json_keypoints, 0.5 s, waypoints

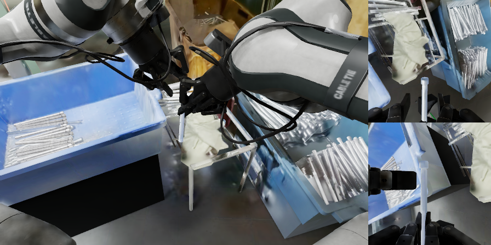R 294 5 414, 12 60 -79, 0 -80 -61, 10. L 354 23 435, 0 -53 -85, 0 -85 53, 46. Camera -106 -11 820, 67 3 -74, 4 -100 0
{"right": {"points": [279.5, -66.9, 509.2, 294.1, 17.1, 423.5, 294.2, -6.7, 405.4]}, "left": {"points": [353.7, 86.4, 536.6, 354.1, -4.9, 452.0, 354.1, 51.4, 417.1]}}

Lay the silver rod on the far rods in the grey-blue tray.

{"right": {"points": [308.4, -131.4, 497.8, 322.9, -50.9, 409.5, 323.0, -67.4, 396.8]}, "left": {"points": [344.3, 132.4, 580.2, 344.3, 39.8, 496.1, 344.4, 99.7, 459.5]}}
